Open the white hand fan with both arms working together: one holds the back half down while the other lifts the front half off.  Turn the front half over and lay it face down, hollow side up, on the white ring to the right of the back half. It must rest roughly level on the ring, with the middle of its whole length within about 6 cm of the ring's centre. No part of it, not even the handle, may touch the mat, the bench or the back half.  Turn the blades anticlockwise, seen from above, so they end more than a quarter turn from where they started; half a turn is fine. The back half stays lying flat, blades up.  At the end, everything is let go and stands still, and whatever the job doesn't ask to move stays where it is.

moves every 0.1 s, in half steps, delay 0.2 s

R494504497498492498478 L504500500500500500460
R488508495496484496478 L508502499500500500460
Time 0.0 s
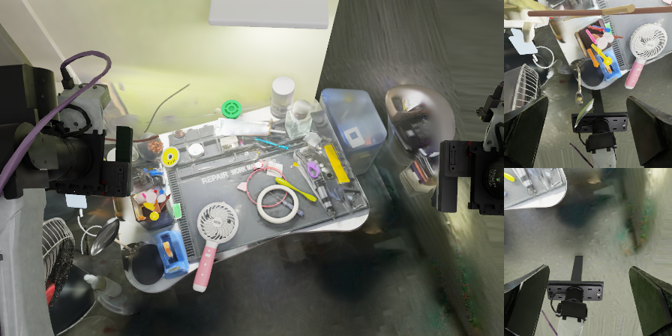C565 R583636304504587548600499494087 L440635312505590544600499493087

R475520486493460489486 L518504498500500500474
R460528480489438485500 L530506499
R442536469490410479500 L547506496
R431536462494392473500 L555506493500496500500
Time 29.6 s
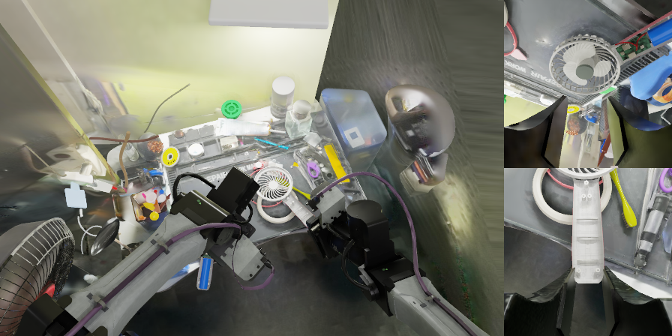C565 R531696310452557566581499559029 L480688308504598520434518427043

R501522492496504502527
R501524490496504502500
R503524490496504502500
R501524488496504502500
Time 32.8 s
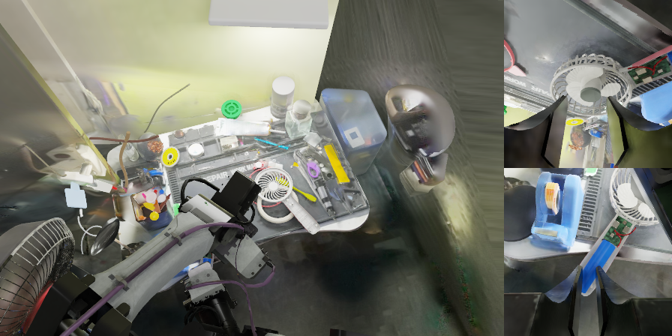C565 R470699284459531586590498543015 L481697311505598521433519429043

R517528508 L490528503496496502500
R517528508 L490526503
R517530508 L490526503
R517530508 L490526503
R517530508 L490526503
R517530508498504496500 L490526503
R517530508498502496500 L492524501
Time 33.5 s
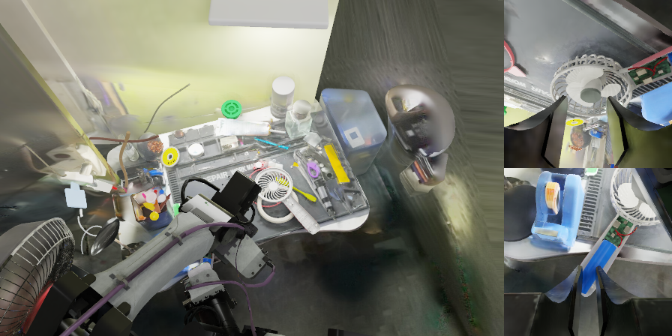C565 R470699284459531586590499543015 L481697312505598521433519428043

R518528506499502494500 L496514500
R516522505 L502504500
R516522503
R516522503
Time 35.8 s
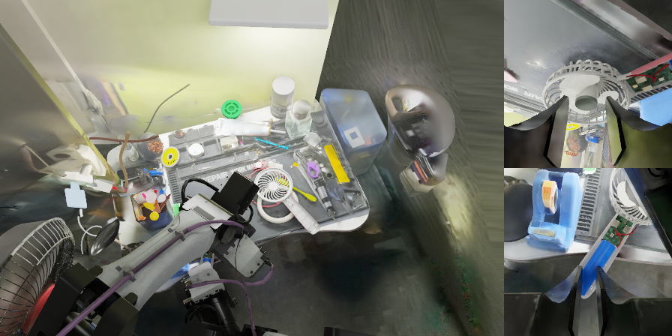C565 R470700285459531586590499543015 L480700312504598520434517427035

R516528501497502494500 L500500502500500500488
R518530502497502492500 L502502498498502498493
R518530502497502492500 L502502498498500498493
R518530502497502492500 L502502498498500498493
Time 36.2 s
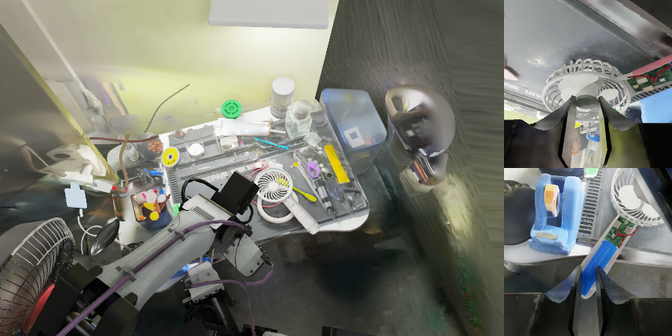C565 R469699285459530586590500543015 L480700312503598521434518427023

R518530502497502492500 L502502498496486496490
R518530502497502492500 L504504498497472494490
R518530502497502492500 L504502500495432484504
R518530500497502492500 L506502503494396477500
R518530500497500490500 L506502503492366471500
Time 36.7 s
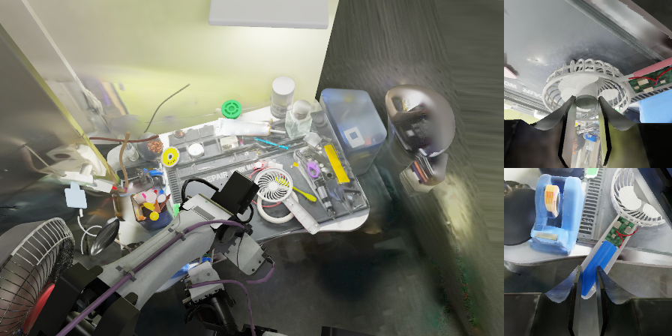C565 R469699285459529586590500543015 L480700313504598522442520421023

R520530500497500490500 L506502503491348467490
R520530498495500488500 L502502500491338463490
R520530498495500488500 L502502498489332461504
R520530496495500488500 L500502496489328461500
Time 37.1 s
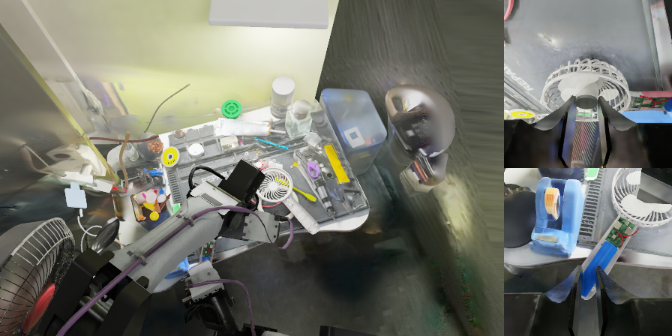C565 R469699286459529587591501542015 L481700314502598522504522403023

R520530496495500488500 L502504496489326461500
R520530496495500488500 L503504494489326461490
R520530496495500488500 L503504492487324461490
R520530496495500488500 L503504490487336463504
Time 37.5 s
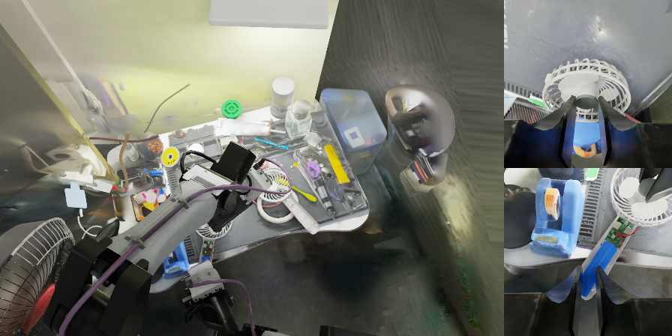C565 R469699286459528587591501542014 L480699316503597523577513438023

R520532496495500488500 L503504490487348465500
R520530496495500488500 L507506489488382471490
R520530496495500488500 L507506487490410477490
R520530496495500488500 L507506485491444483504
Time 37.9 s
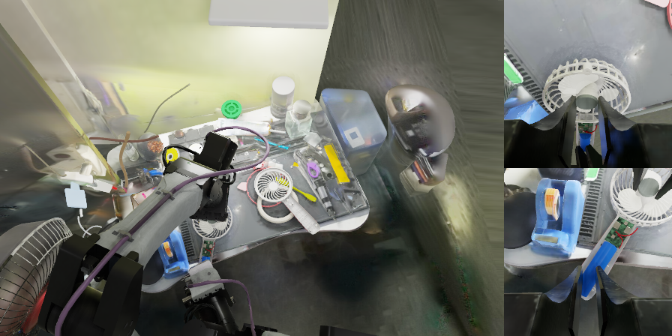C565 R469699286459528587591501542014 L478699317501598522600498506023

R520530496495500488500 L509506485491468489500
R520530496495500488500 L509506485493482491514
R518530496495500488500 L509506485493490493511
R516526495497500490500 L509504487495494494508
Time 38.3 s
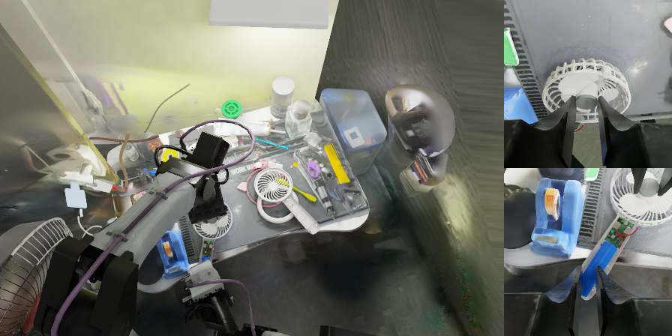C565 R469700286459529587591501542014 L478699317501598521596494527026

R516524497497500490500 L508498495496496496500
R516524497497500490500 L508498495496496496500
R516524497497500490500 L506498495
R514516497497500490500 L507478493
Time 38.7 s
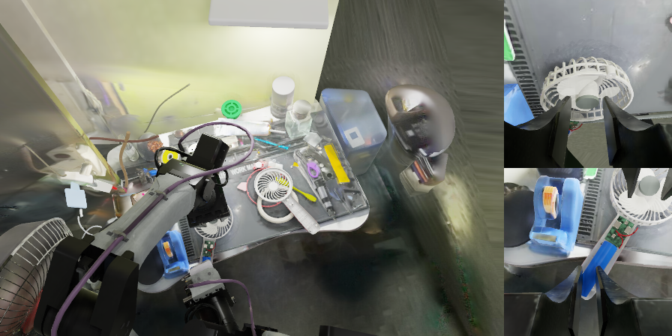C565 R469700286459529587591501542014 L478700316501598520595493529035

R514506495497500492500 L507460489
R513480493497498492500 L511436489
R511454491497498492500 L519414494
R512416483499498494500 L526400502505498494500
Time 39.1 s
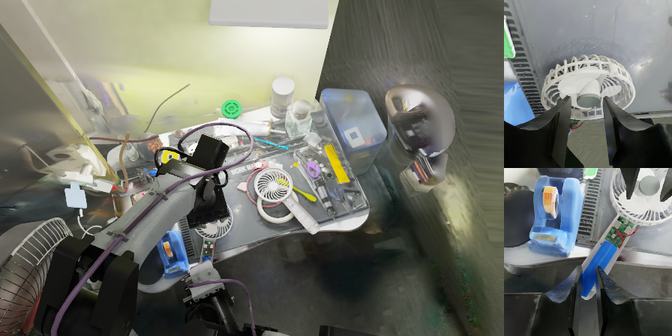C565 R470700286459529587591500542014 L477700314500599517595495530035

R504376476 L532400501506498495500
R490362475503500512500 L527418494505498494500
R482364476504500518500 L519436490
R484402479505500516500 L511450489
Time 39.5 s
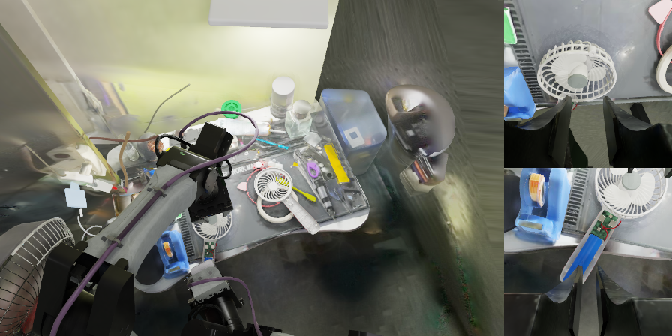C565 R474691284462536585590493543014 L481690316501598518595493530035

R489430487505502512500 L511456493
R485438493507502515500 L512456499505500494500
R478432496508502519500 L512456501506500495500
R476428496508502523500 L512458503506500495500
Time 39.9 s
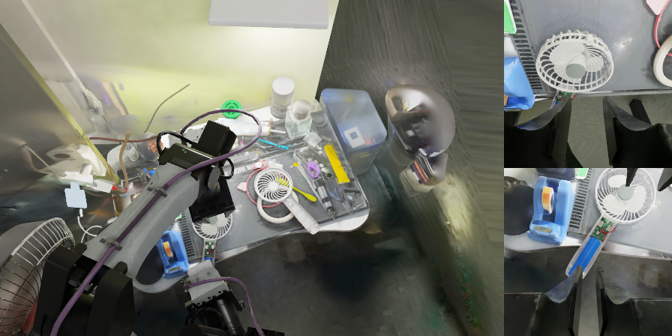C565 R475690282462538585589491544014 L481689315500599516595495531035

R474428496508502523500 L512460501506500495500
R474428496508502523500 L512460501506500495500
R474428496508502523500 L512460503506500495500
R474428496508502523500 L512460503508500495500
R474428496508502523500 L512460503508500495500
R476432498508504523500 L512462503508500495500
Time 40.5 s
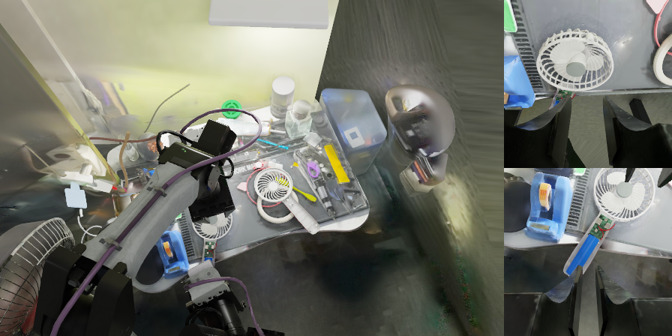C565 R475689281462537584589492544014 L481689315500599516595495531035

R480440502506504519500 L512462503506500495500
R480444500506504519500 L512462503506500495500
R480444500506502519500 L512462503506500495500
R482446500507502517500 L512462503508500495500
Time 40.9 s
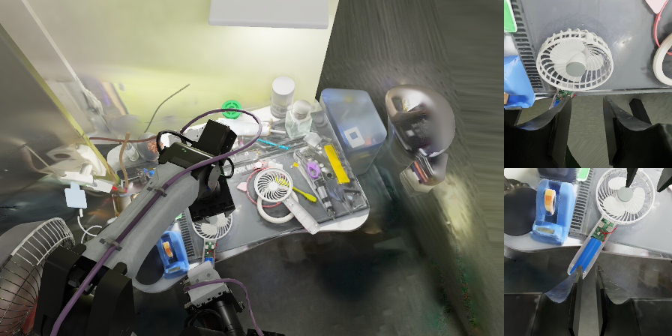C565 R475687281462537585590493544014 L481689315500599516595495531035

R482446500507502517500 L512462503506500495500
R482446500507502517500 L510466501506500495500
R482446500507502517500 L508470501506498495500
R482446500507502517500 L508472501506500497500
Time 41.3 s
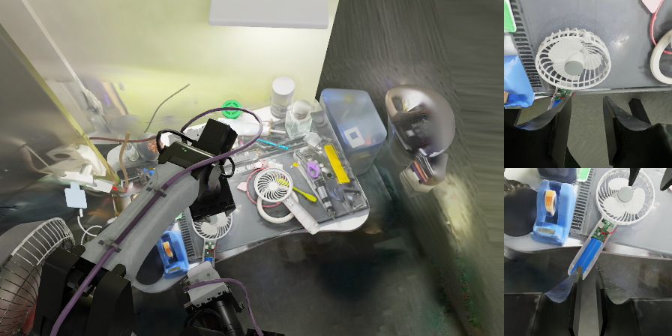C565 R475687281461536585590493544014 L481687315501599517595494530035

R482452500507502517500 L508472501504500496500
R488468501505502510500 L508474501504500496500
R494486501503502506500 L508474501504500496500
R494492501 L508474501504500496500
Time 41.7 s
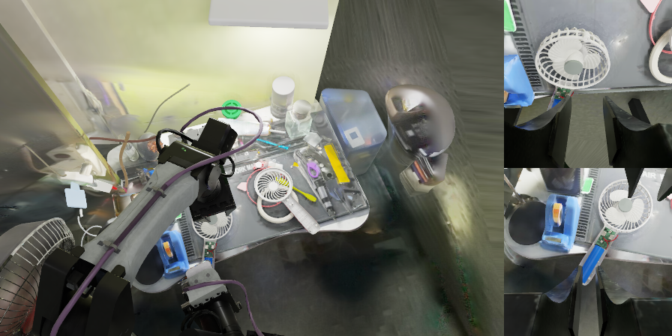C565 R473681281460532586590497543014 L482687315501599517595494531035

R494492501 L508474501504500496500
R492494499 L508474501506500497500
R492494499 L508476501506500497500
R492494499 L508476501506500497500
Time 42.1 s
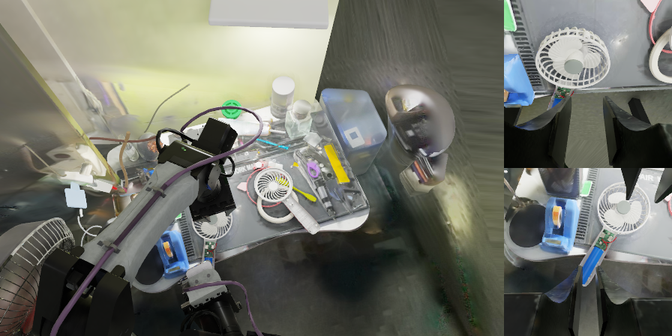C565 R473681281461532586591496542014 L482687315501599517595494530035

R492494501 L506476501505498494500
R492494501 L506476501505498494500
R492494501 L506476501505498494500
R492494501 L506476503506498497500
R492494501 L506476503506498497500
R492494501 L506476501506498497500
R494496499 L506476501505500494500
L506476501505500494500
L506476501504500496500
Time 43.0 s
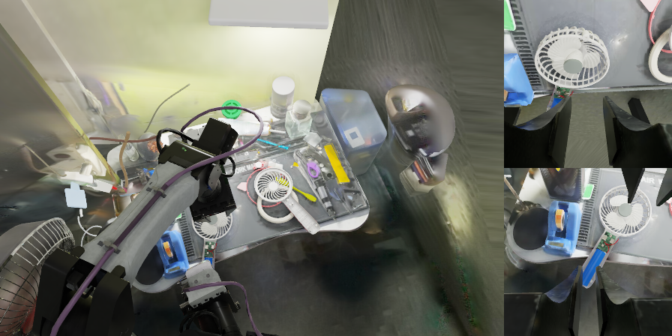C565 R472680281460531586591498542014 L482687315501599517595494531035

done
